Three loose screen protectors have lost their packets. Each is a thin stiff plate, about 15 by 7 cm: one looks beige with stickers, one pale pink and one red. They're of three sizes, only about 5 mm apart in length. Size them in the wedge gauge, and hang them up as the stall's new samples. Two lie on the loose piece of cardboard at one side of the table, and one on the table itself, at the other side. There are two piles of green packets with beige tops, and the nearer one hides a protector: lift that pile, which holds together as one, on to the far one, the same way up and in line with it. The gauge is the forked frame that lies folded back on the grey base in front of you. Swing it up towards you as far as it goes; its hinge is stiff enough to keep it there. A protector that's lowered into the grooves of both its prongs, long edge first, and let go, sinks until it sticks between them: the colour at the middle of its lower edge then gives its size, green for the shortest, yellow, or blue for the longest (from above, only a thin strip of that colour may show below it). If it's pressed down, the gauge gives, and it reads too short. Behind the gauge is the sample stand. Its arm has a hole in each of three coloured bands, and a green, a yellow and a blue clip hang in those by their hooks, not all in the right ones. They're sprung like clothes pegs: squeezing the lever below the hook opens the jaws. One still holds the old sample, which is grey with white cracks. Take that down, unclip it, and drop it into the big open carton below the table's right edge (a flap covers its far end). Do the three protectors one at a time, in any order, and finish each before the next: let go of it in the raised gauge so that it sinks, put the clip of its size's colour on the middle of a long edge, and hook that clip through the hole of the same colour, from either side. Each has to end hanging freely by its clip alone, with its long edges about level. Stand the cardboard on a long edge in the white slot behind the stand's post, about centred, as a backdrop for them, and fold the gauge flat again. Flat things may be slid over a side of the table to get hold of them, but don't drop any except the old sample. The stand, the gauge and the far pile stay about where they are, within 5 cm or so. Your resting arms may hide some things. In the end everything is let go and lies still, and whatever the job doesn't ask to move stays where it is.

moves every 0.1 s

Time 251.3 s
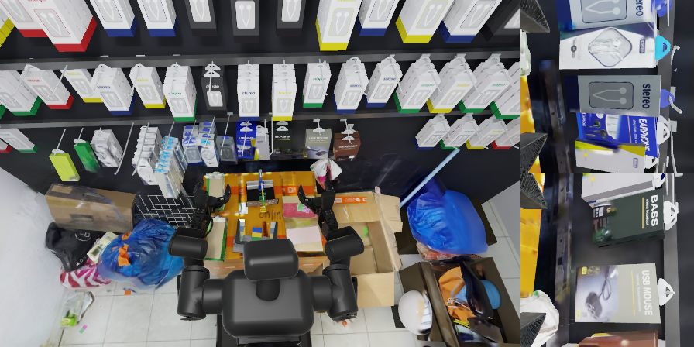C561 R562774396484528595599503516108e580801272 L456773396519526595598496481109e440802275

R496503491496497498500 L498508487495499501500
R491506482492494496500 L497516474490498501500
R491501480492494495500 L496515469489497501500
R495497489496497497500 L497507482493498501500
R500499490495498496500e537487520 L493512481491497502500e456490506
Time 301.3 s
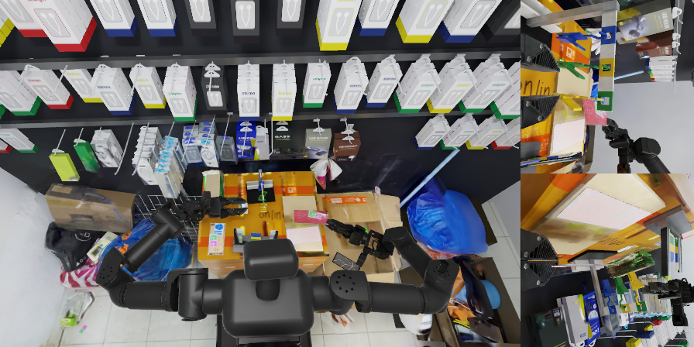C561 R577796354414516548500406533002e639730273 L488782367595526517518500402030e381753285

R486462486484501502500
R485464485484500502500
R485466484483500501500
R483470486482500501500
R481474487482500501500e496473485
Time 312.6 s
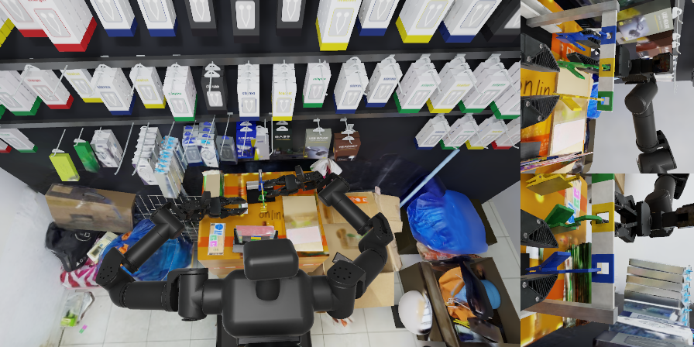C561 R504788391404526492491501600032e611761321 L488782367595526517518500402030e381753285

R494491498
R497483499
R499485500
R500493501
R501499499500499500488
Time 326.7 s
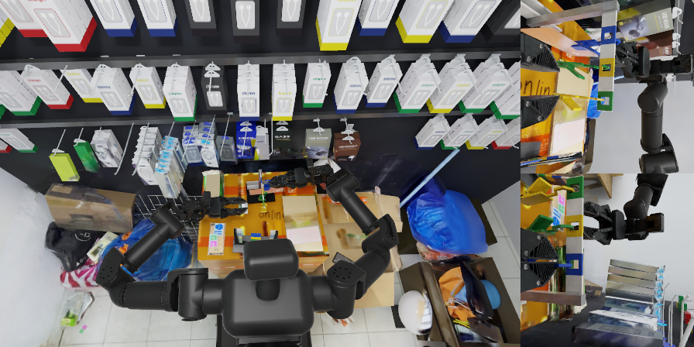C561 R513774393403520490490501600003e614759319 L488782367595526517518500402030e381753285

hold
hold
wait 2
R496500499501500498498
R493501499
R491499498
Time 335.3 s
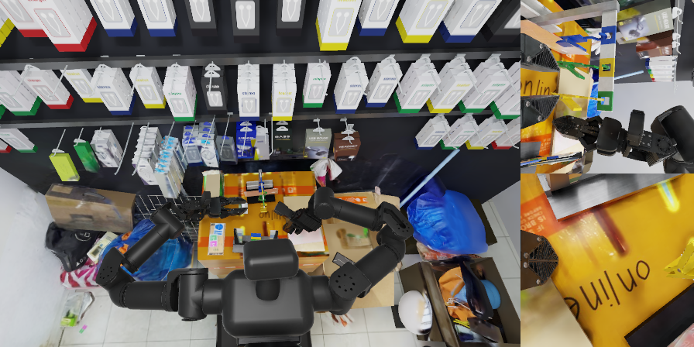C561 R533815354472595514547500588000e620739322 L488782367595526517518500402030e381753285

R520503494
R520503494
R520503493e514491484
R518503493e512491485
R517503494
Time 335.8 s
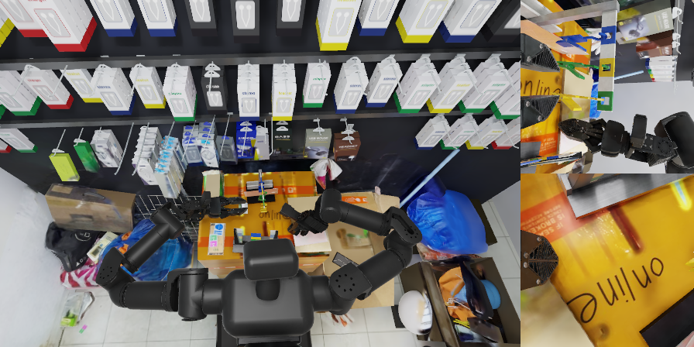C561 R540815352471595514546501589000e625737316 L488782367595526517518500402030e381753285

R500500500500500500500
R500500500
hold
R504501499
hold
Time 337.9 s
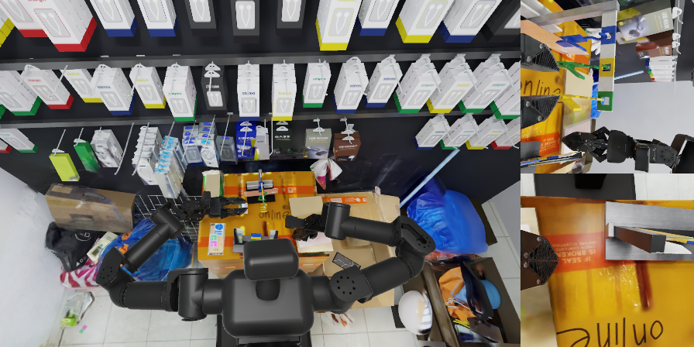C561 R542813343468595501505500600000e631732307 L488782367595526517518500402030e381753285

R502499494500491500500
R503500492500491500500
R503500492500491500500
R502500494500495500500
R501502495500495500500
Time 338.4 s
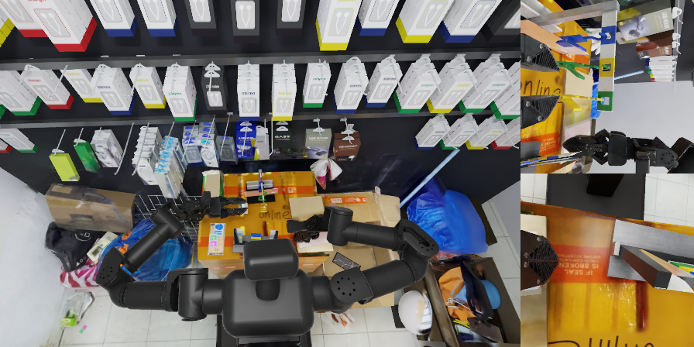C561 R543813340468595497492500600000e632731304 L488782367595526517518500402030e381753285

R501502495500492500500
R502503493500492500500
R502503496500496500500
R501503498
R500502500
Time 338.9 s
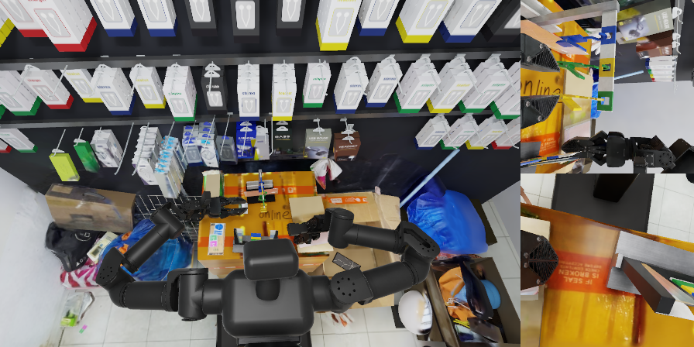C561 R544814338468595494482500598000e633731302 L488782367595526517518500402030e381753285

R500503500
R500503500
R500503500
R500500500
hold
R500499500
R500498500
hold
R501499500
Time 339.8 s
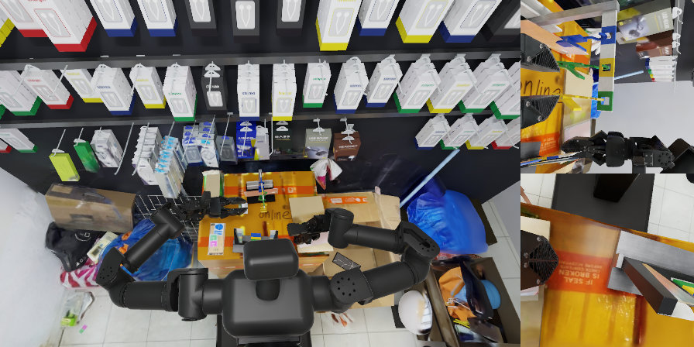C561 R544815338468595494482500598000e633731302 L488782367595526517518500402030e381753285

R501500500
R503500501
R505500501
R506500501
R506501502
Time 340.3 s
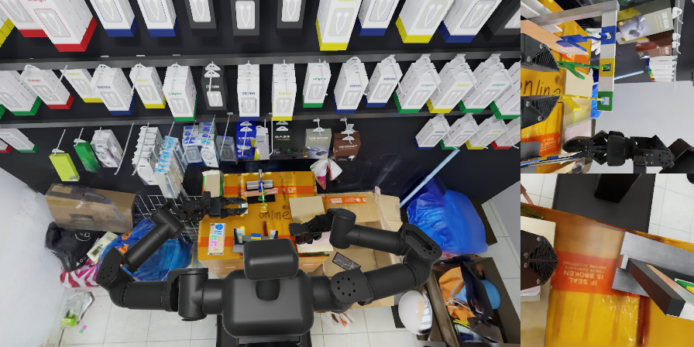C561 R546815338468595494482500598000e634731299 L488782367595526517518500402030e381753285

R507500502
R506500502
R506500502
R507500502
R507500502
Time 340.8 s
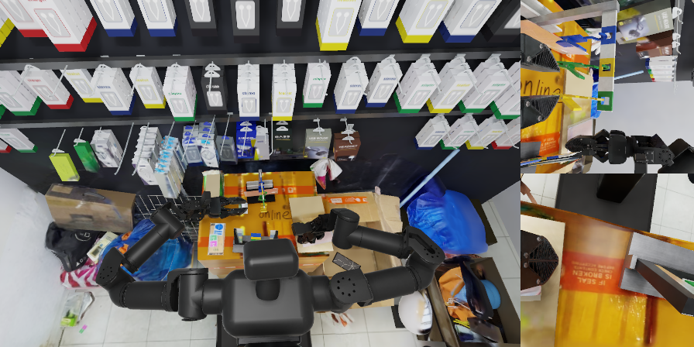C561 R549815339468595494482500598000e635731296 L488782367595526517518500402030e381753285

R507500502
R507500502
R506501502
R506501502
R507500502
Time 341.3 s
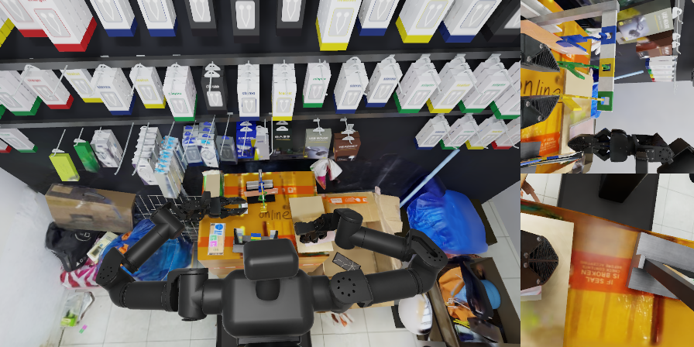C561 R551815339468595494482500598000e636730293 L488782367595526517518500402030e381753285

R507500502
R504501501
hold
hold
hold
R504488500507498504500
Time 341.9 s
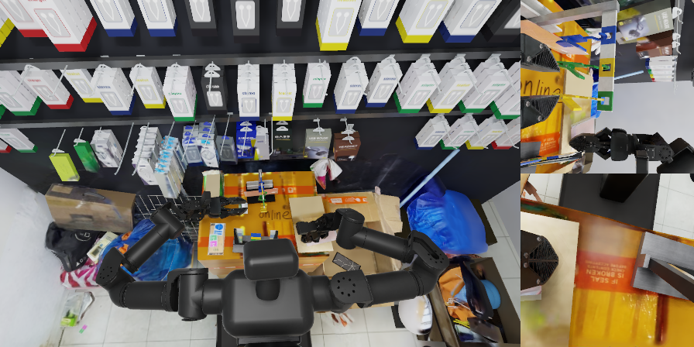C561 R553814340467594496481498598000e637729289 L488782367595526517518500402030e381753285

R508476501514496507500
R516477500516496508532
R521483500517496509532
R528492498516497509526
R533498498515497508510
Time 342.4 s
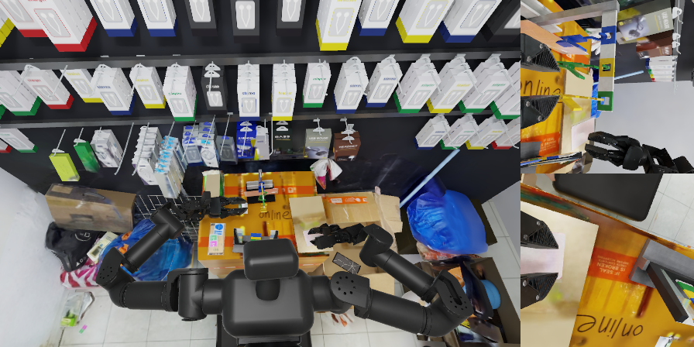C561 R561805340453586521474464590030e637724257 L488782367595526517518500402030e381753285

R535501498514497508500
R535501498515498508500
R535501498515498508500e492490479
R534500498515497508500e496494490
R535501497514496508500
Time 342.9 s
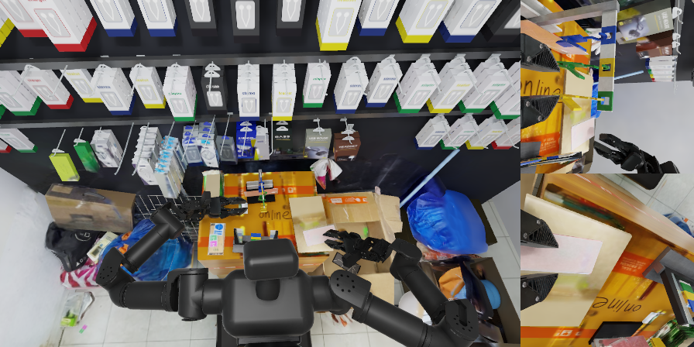C561 R577803339438568540476435572031e633720244 L488782367595526517518500402030e381753285

R535501498515496508500
R534500501516496508500
R532499502516496508500
R528501502516496509500
R525502501516496509500
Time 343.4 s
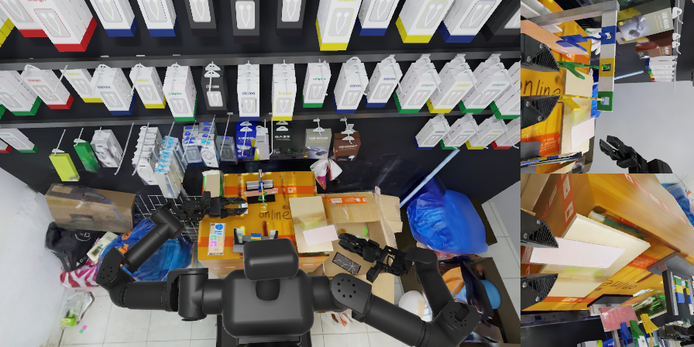C561 R592803337426543551482414547031e635728247 L488782367595526517518500402030e381753285

R520506501516496508500
R516508501517496508500e505514523
R511511500516495509500e506510529
R508515497515494508500
R506517496515495508500
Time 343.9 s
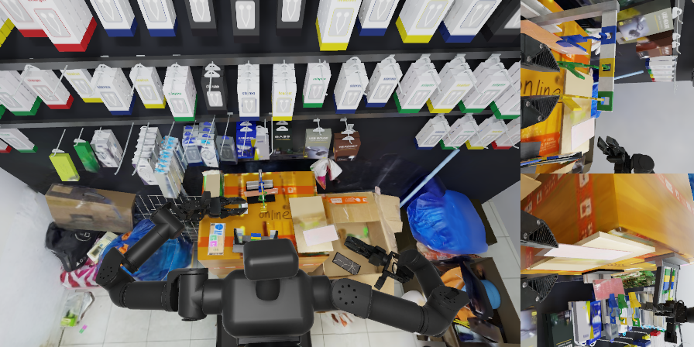C561 R599807337418517554492402519031e637735258 L488782367595526517518500402030e381753285

R504517496514495508500
R502514495508496504500
R498512497502497501500
R496509502502499501500
R495509501
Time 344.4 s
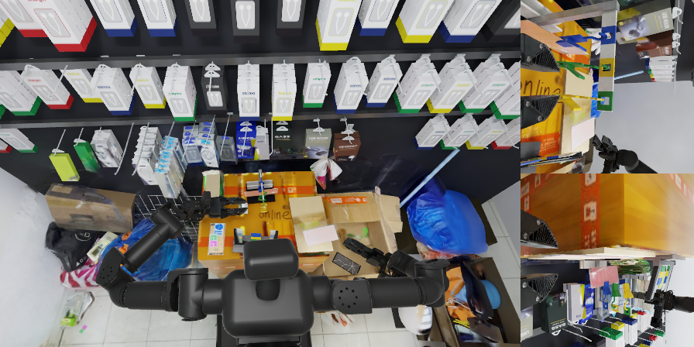C561 R600812337415502552499400502031e638735280 L488782367595526517518500402030e381753285

R495510498500498500500e497502521
R496508499
R496508500501499501500
R496507501502499501500
R496505501
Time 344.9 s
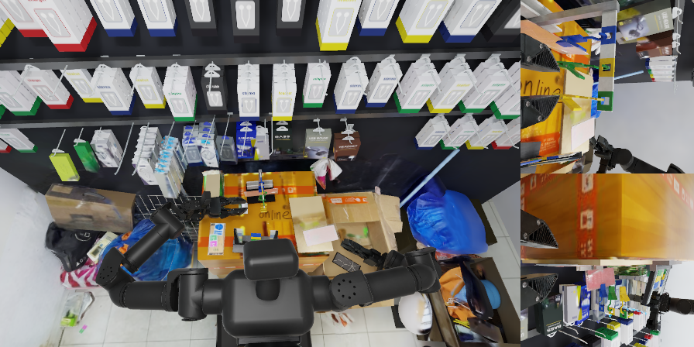C561 R598816337414500551500400500031e637737288 L488782367595526517518500402030e381753285

R498502500e500503497
Re501502495
R501499501
hold
hold
R495498506
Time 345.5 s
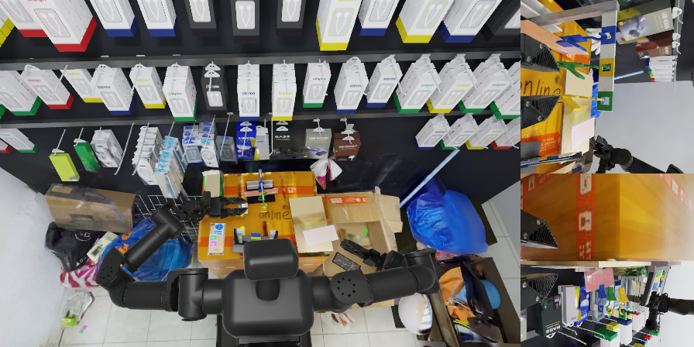C561 R598816336414500550500400500031e637738288 L488782367595526517518500402030e381753285

R491496511
R488495512
R488496510
R490498508
R494498505
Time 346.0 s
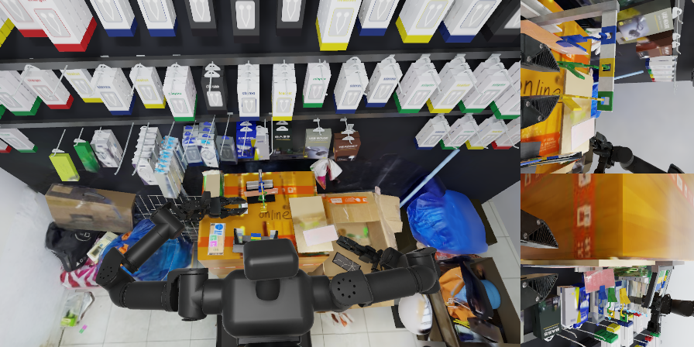C561 R594816340414500550500400501031e637737288 L488782367595526517518500402030e381753285

R495498504e501501496
R494498505
R493498505
R492499504
R494499504
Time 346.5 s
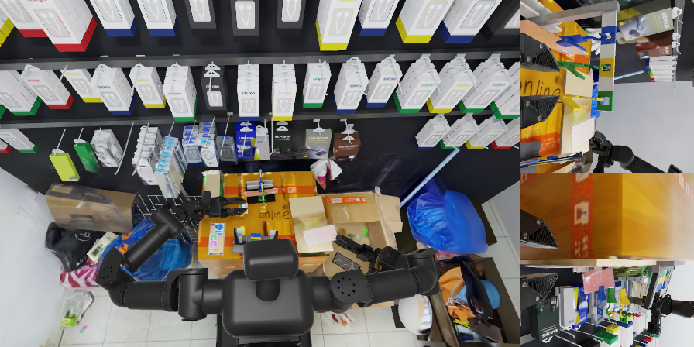C561 R591816342414500550500400501031e637737287 L488782367595526517518500402030e381753285

R496498504500501501469
R498498503500501501469
R499499502500500500479
hold
hold
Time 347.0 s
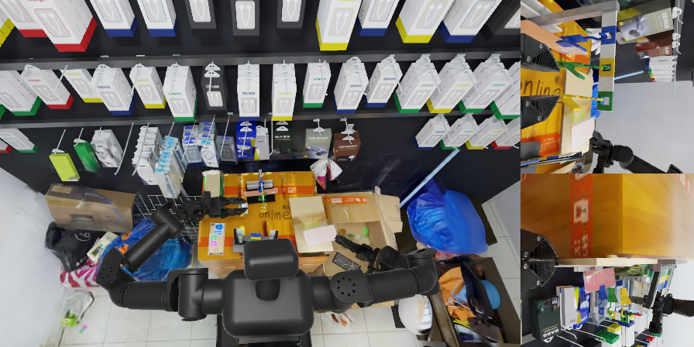C561 R590816343414500551500400501002e637737285 L488782367595526517518500402030e381753285

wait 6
R500486497498500500500
R500473495495501500500
R496462499491503500500
R489456504489503500500
R484454507488503500500
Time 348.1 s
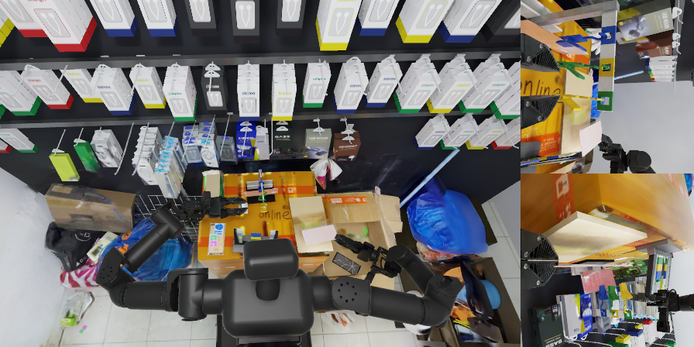C561 R586803341415512551498402521002e638733263 L488782367595526517518500402030e381753285

R480458506486502499500
R478461503484501499500
R478464502483502499500e497476483
R478466501483502498500e497472486
R477470498482501498500
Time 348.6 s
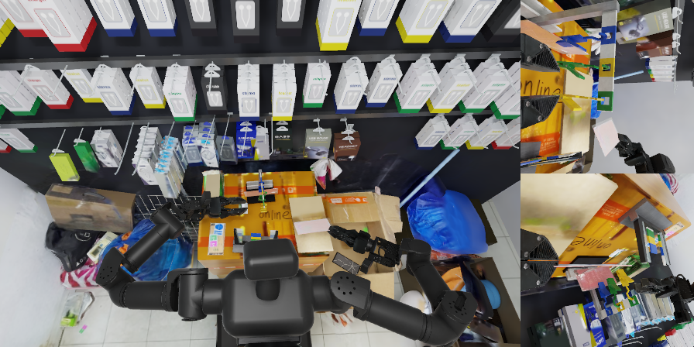C561 R575785344418530548498414550002e636724252 L488782367595526517518500402030e381753285

R476472498482501499500
R474475499482501498500
R472479499482501498500
R470482499482501498500
R469486498482501498500
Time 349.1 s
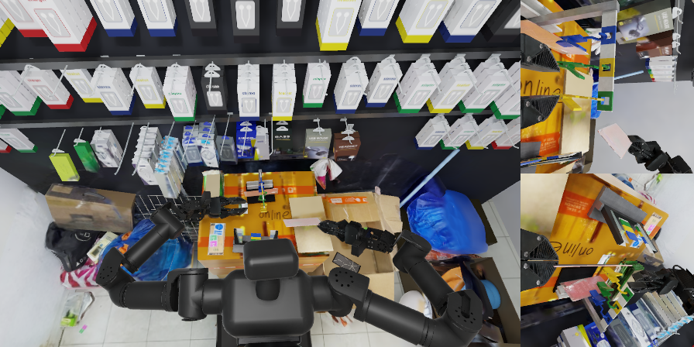C561 R562774345420547537498436577002e634713249 L488782367595526517518500402030e381753285

R468488498482501498500
R467491498482501498500e500486513
R466492499482501498500e503491519
R465495498482500498500
R464494498483500498500
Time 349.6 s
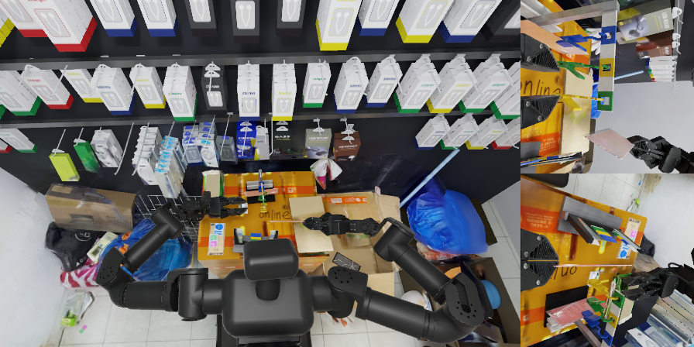C561 R546770345422559522501466594002e635710258 L488782367595526517518500402030e381753285

R464494498483500498500
R464493499483500498500
R464493500483500498500
R464491500484500498500
R464490501484501499500
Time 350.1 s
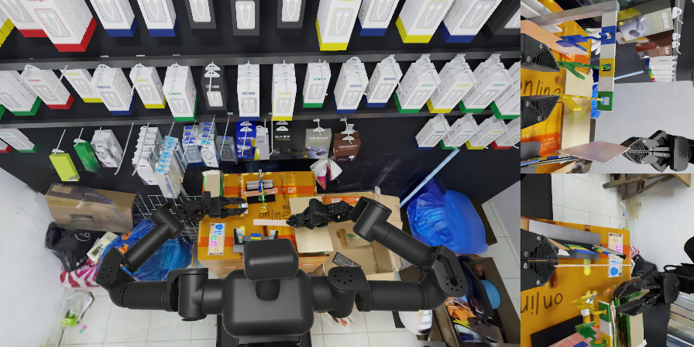C561 R529769345425566502503501600002e638722283 L488782367595526517518500402030e381753285

R467490502486501499500
R478492502492500500500
R481493502493500500500
R483497501491501499500
R482497501492500500500
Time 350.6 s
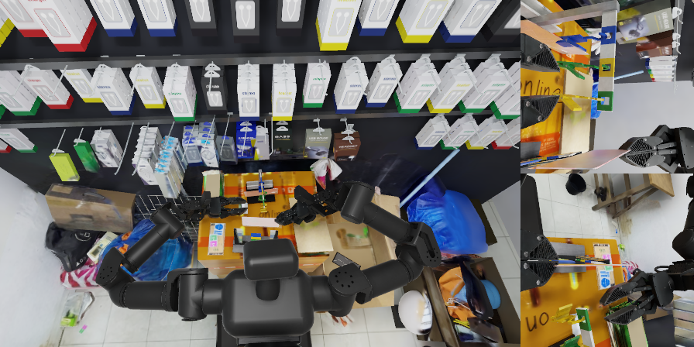C561 R518766346425566491505519598002e632733305 L488782367595526517518500402030e381753285

R487499501494500500500e485511523
R492503500496500500500e491510513
R495505499
R498508498498501500500
R498508497
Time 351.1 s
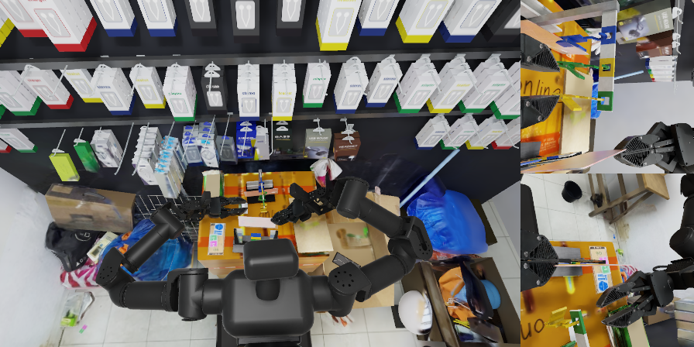C561 R515768346425565488505524597002e628736311 L488782367595526517518500402030e381753285

R497509496498500499500
R497509497
R498505498
R500503499
R500502500
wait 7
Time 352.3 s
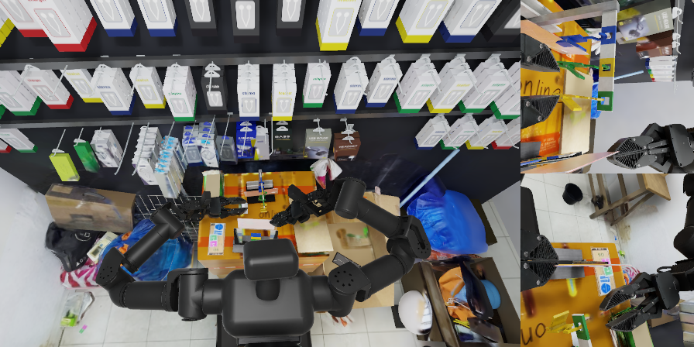C561 R514770345426566487505526597002e628737311 L488782367595526517518500402030e381753285

hold
R499503499
R499506499499500500500
R499507498
R499505498
R500505498
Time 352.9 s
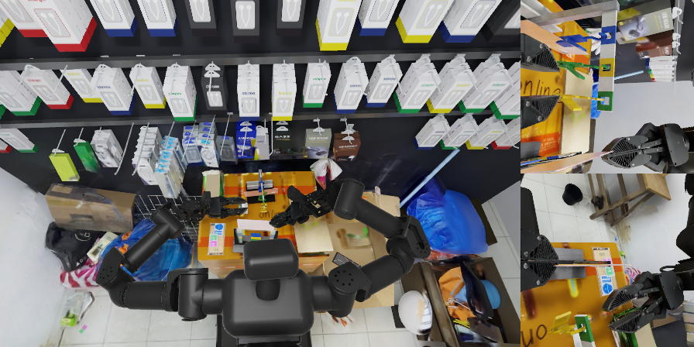C561 R514772345426565486505526596002e628738311 L488782367595526517518500402030e381753285

R500506498
R500507497
R500506497
R501506497
R501507498
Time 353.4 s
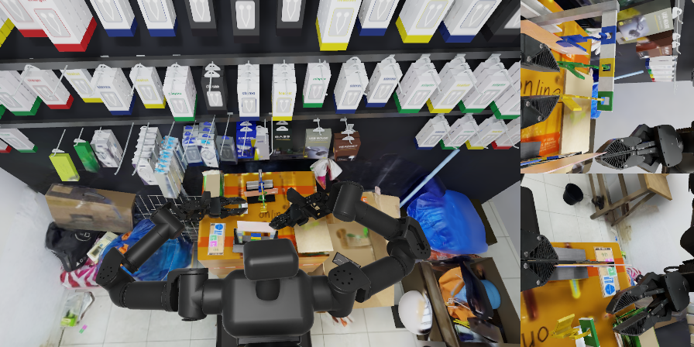C561 R514775344426565486505526596002e628739310 L488782367595526517518500402030e381753285

R500508498
R500507497
R501507497
R501507498
R500507497
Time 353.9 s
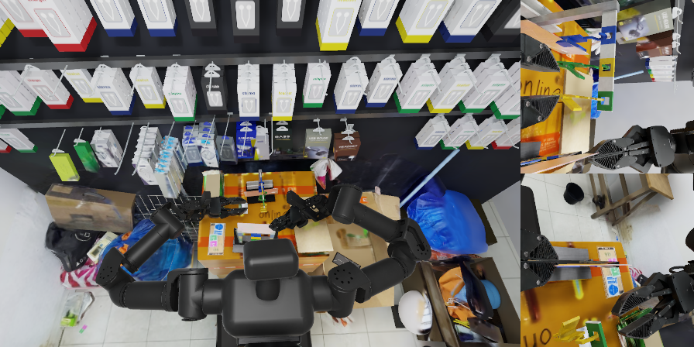C561 R514779343426565486505526596002e629740308 L488782367595526517518500402030e381753285

R500506498
R501503499
hold
hold
hold
hold
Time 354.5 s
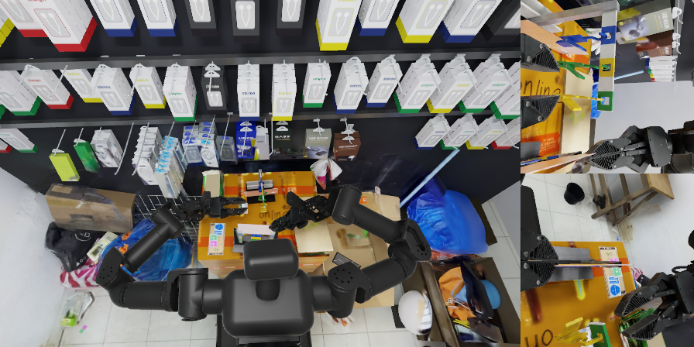C561 R514780342426565486505526596002e629740308 L488782367595526517518500402030e381753285

R500500499500500500522
R500500499500500500522
R500500500500500500517
R500500500500500500507
hold
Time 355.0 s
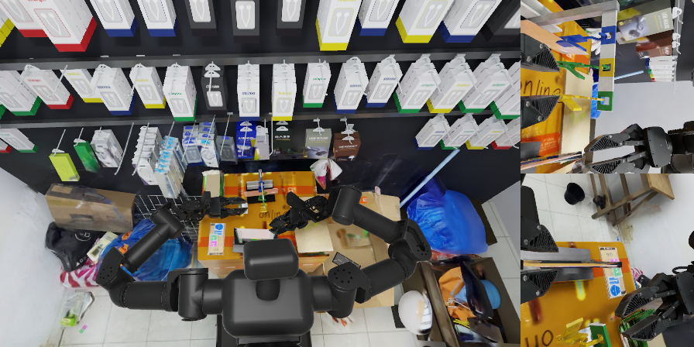C561 R514780342426565486505526596022e629740308 L488782367595526517518500402030e381753285

hold
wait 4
R504496501
R508493502
R509490504
R510490505
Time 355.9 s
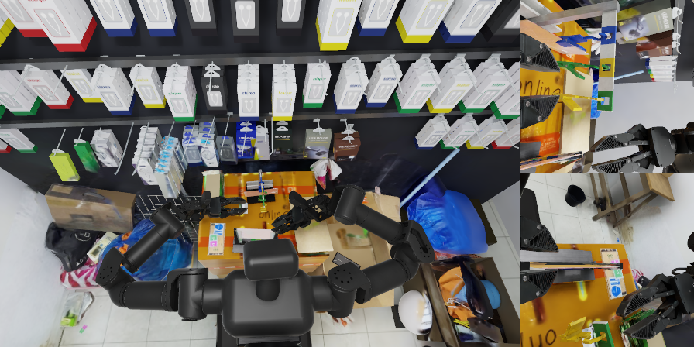C561 R517778342426565485505527596022e631738306 L488782367595526517518500402030e381753285

R510490505
R510490505
R512489509502501502510
R514489513503501504510
R511499521504501508508
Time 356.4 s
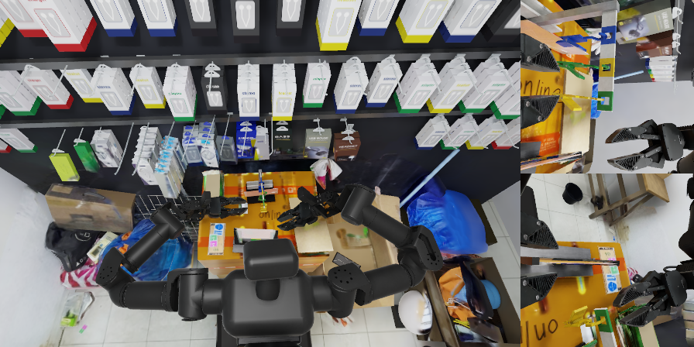C561 R522773346422562488503523597030e634735300 L488782367595526517518500402030e381753285

R506507527506501512500
R505516527505501514500
R504518528506500515500
R503514516502501508500
R502512514501501507500
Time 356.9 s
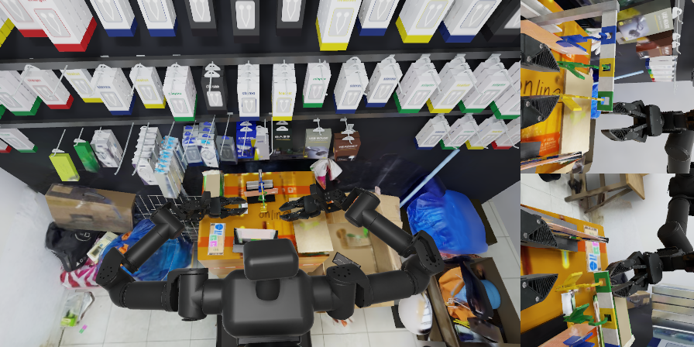C561 R524777359411545495500512599032e635738294 L488782367595526517518500402030e381753285

R500507519505500510500
R502512519504500509500
R501509510501500505500
R501506508501501504500
R500504509502500505500
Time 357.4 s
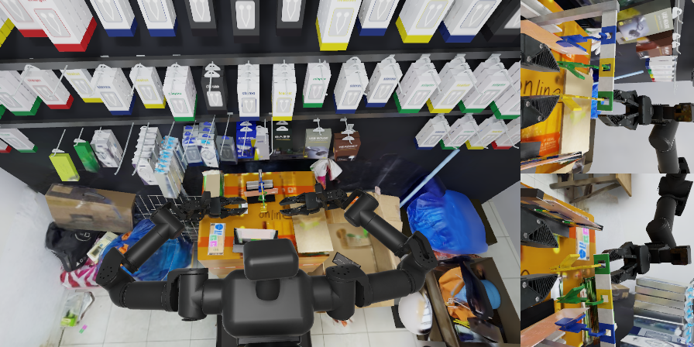C561 R524779366406534497499505600032e634743295 L488782367595526517518500402030e381753285

R501506510502500505500
R500506508501500504500
R500505507501500503500
R500504507501500503500
R501504507501500504500
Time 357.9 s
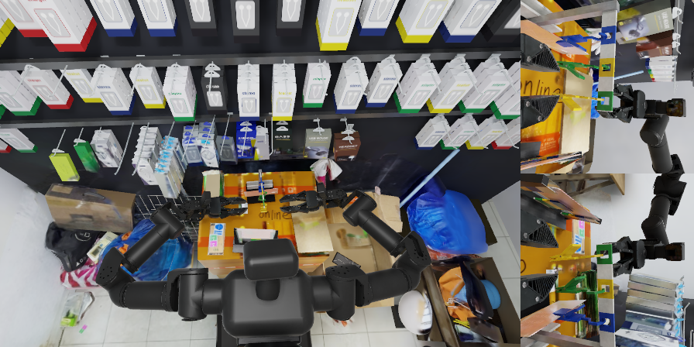C561 R525781370404527498498501600032e632748297 L488782367595526517518500402030e381753285

R500504506501500503500
R500504504
Re499506498
Re499505497
hold
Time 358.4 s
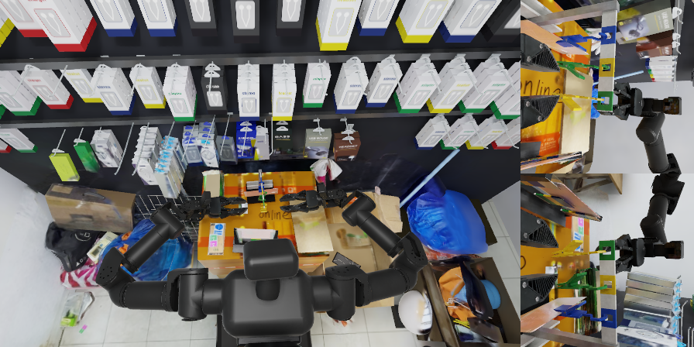C561 R525782371403526498498501600032e631751297 L488782367595526517518500402030e381753285

hold
hold
R490499488501497500506
R480498477501493500506
R483499481500494501500
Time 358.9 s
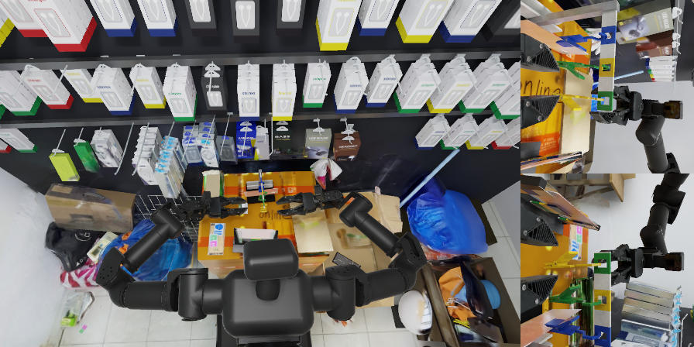C561 R520782366404526493493500600036e630752298 L488782367595526517518500402030e381753285

R482501490499497501500
R479503494
R483502495
R486501497
R486502499
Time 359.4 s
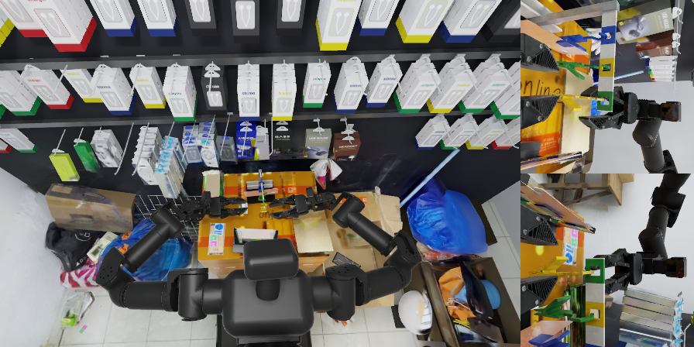C561 R512783364404525492491501600037e628755300 L488782367595526517518500402030e381753285

R487500498
R489500498
R490500499
R491501499
R492501499
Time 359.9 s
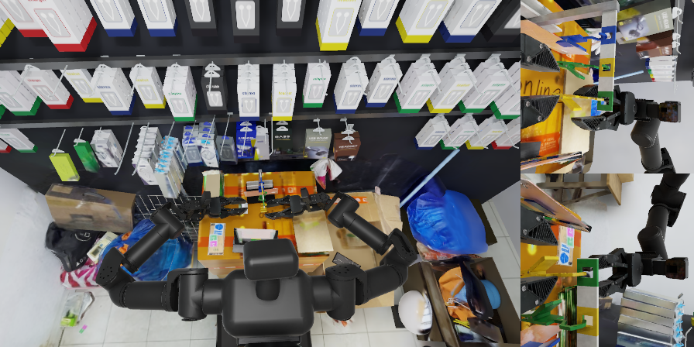C561 R507784363404525491491501600037e626757302 L488782367595526517518500402030e381753285

R493501499
R495499500501499500482
R498499502501499500482
R500498503500500500468
R500497503500500500476
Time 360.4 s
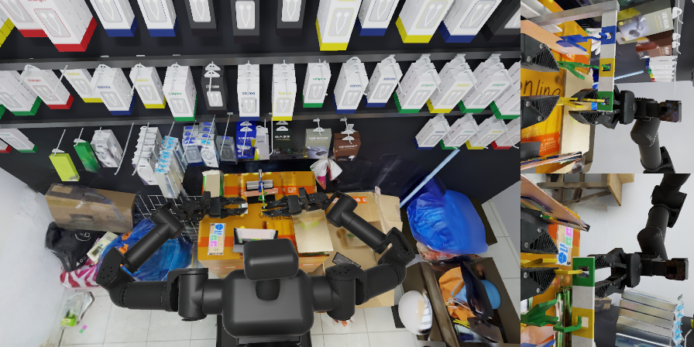C561 R505783364404525491490500600014e625758303 L488782367595526517518500402030e381753285

R500498501500500500485
R500498501500500500489
R500499501500500500489
R500499501500500500489
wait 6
R500499501
R499498501
R504496501
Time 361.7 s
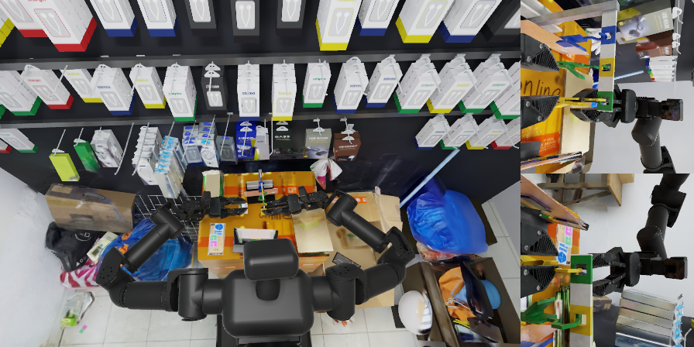C561 R505783364404526490490500600012e625758304 L488782367595526517518500402030e381753285

R509493502
R516493504
R520494505
R520494503499502499490
R517493499497503499490
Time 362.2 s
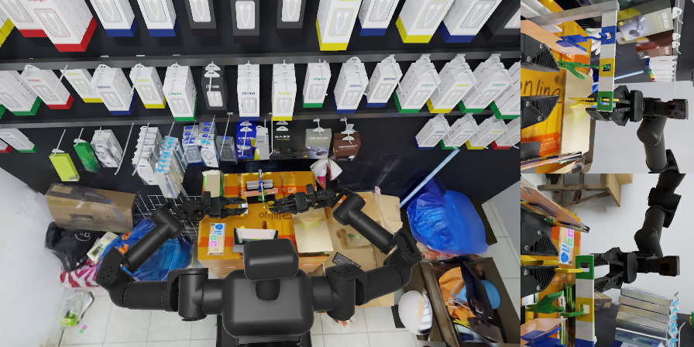C561 R513779365404525491491502600012e629753301 L488782367595526517518500402030e381753285

R511481486493504498490
R506471475489506497490
R497474476491505497490
R490483482493504498490
R478492486494503499490
